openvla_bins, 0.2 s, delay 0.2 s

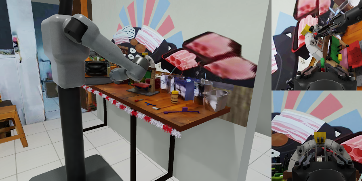R 57 -240 1460, 62 -44 65, 77 17 -62, 30. L -85 -240 1536, 95 32 6, -28 89 -36, 11. Camera 399, 1 -97 -25

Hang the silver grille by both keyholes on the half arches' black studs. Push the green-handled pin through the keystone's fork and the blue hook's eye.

128 128 128 128 128 128 46 128 128 128 128 128 128 0
